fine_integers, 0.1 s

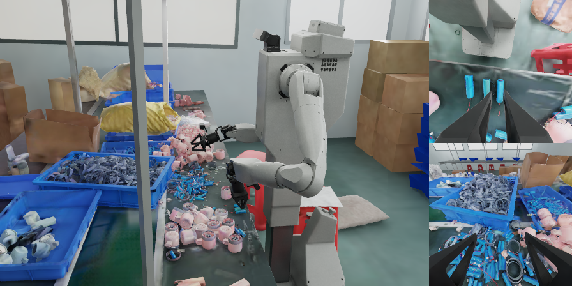R 453 -251 206, 93 0 -36, 0 -100 0, 89. L 246 150 37, -18 -3 -98, -10 99 -1, 22. Camera 546 1735 947, -10 -93 -34, -99 11 0
45339,-25094,20578,-25876,21,-17738,8894,24567,15050,3664,1478,-29522,349,2235

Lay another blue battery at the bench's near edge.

45339,-25094,20578,-25876,21,-17738,8894,25004,15396,7156,3168,-29549,395,2241
